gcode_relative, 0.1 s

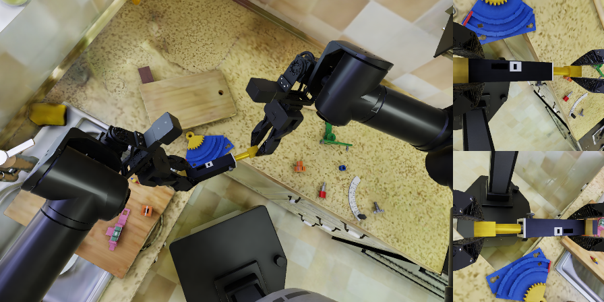R 420 -129 183, -37 43 -82, 91 -2 -42, 22. L 413 60 165, -34 -57 -74, -91 1 42, 32. Camera 363 79 799, 13 -20 -97, -36 -92 14

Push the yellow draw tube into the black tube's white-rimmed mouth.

T1 G91 G1 X-0.7 Y3.6 Z-0.5 A0.0 B0.0 C0.0 S0.0
T2 G91 G1 X0.0 Y0.0 Z0.0 A0.0 B0.0 C0.0 S0.0
